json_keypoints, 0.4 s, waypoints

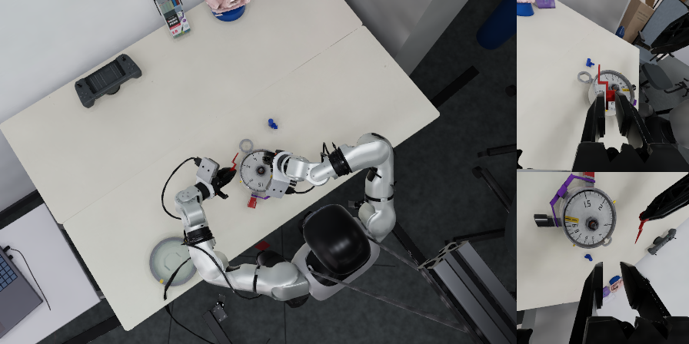R 296 -11 220, 47 14 -87, 60 66 44, 22. L 336 92 171, 10 -88 -47, -88 -29 37, 12. Camera 76 163 1440, 17 -10 -98, -56 -83 -1
{"right": {"points": [239.3, -27.8, 324.6, 283.5, -24.5, 211.1, 308.8, 3.3, 229.5]}, "left": {"points": [324.7, 197.4, 227.3, 322.3, 87.2, 177.2, 350.2, 96.4, 165.6]}}

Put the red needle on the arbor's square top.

{"right": {"points": [239.2, -31.8, 316.5, 295.5, -23.0, 208.8, 316.2, 6.3, 230.2]}, "left": {"points": [342.7, 167.6, 227.4, 339.2, 48.6, 209.1, 355.4, 51.7, 197.2]}}
